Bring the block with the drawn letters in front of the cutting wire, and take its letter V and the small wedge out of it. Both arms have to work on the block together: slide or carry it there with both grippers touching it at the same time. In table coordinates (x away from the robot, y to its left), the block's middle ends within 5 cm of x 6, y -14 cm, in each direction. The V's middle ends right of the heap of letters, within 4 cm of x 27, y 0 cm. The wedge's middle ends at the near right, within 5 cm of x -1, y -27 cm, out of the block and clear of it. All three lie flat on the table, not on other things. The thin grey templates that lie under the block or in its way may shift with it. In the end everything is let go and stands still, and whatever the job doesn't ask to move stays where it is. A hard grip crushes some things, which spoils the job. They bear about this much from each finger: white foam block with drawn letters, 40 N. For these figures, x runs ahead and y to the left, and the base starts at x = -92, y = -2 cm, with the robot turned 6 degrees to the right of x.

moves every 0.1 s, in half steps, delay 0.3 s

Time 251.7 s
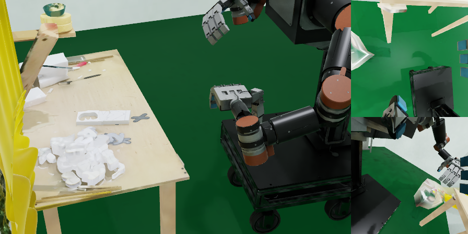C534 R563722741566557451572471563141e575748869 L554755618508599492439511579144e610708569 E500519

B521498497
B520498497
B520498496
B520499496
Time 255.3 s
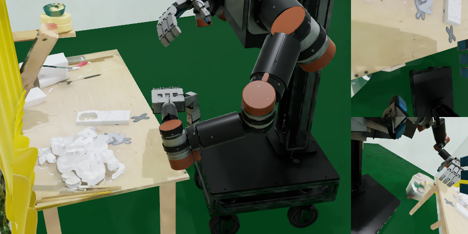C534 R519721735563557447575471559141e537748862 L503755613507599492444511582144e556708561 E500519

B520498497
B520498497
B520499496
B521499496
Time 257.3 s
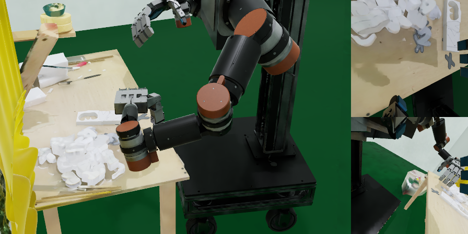C534 R494721733562557446577471557141e516748860 L474755612507599491446511583144e526708557 E500519

B521498497
B521498497
B521499497
B520499496
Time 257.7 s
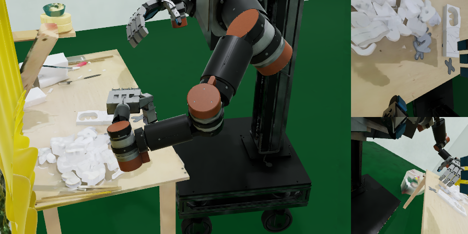C534 R489721733561557445577471557141e512748859 L469755612507599491447511584144e520708557 E500519

B515499497
B510499498
B506499499
hold
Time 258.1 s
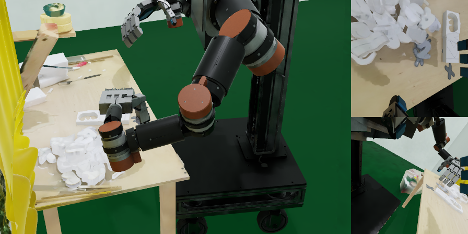C534 R484721732561557445577471556141e508748859 L463755611507599491447511584144e514708556 E500519

hold
hold
hold
R501506492502498502500e493500495
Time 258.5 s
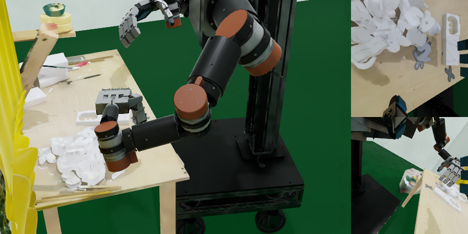C534 R482721732561557445578471556141e506747858 L461755611507599491447511584144e512708556 E500519

R506526471509490507500e472498480
R511550445516480514500e445494458
R512566427521470523500e423486441
R505578418526466532500e407474427
R493580416528464536500e400460418
R478578423529466542500e398444412
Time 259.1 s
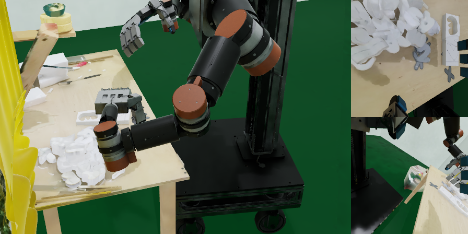C534 R484730724561567457574472562141e498746852 L460755612507599491448511584144e511708556 E500519

R458568432528468546500e406430413
R441554442526472548500e418422417
R430534451520480545500e437424425
R427520460515484540500e454430438
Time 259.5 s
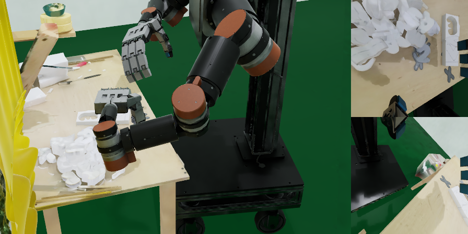C534 R481748707545588489563477574141e478737835 L460755612507599491448511584144e511708556 E500519

R443504470510488528500e466440453
R466498483506494515500e479462473
R487498494503498506500e493486491
hold
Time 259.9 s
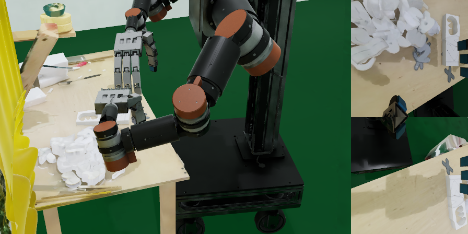C534 R466755697515599507557485581141e465723821 L460755611507599491447511584144e511708556 E500519

hold
hold
hold
R502510500 L504510499
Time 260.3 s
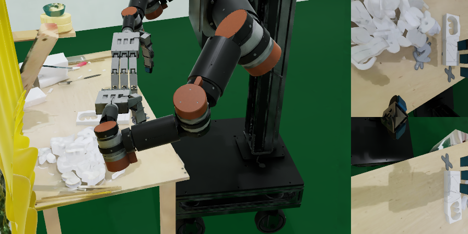C534 R463755696511599509556486582141e462718817 L461755611507599491447511584144e512708556 E500519

R502522498 L508522499
R502516498 L506514499
R502514500 L506514499
R500522500 L508522497
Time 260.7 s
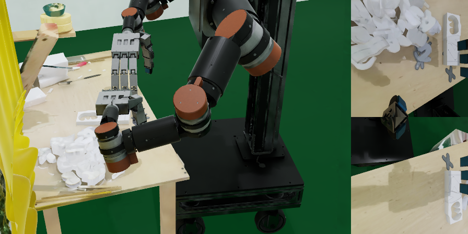C534 R463756696510599509556487582141e463720817 L461756611507599491447511584144e512709556 E500519

R500526500500502498500 L508526497500498498500
R502526500 L508526499
R502526500 L506526501
R502526498 L504526499
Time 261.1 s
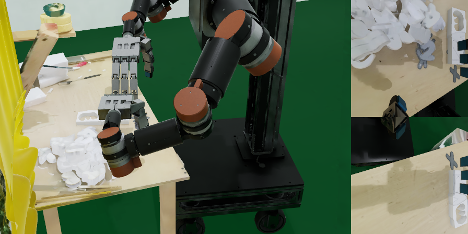C534 R463761696510599509556486582141e466723817 L463760611507599491447511584144e513711556 E500519

R502524498 L504524499
R502522500 L502524500
R500520498 L499520504
R501518496 L499516506
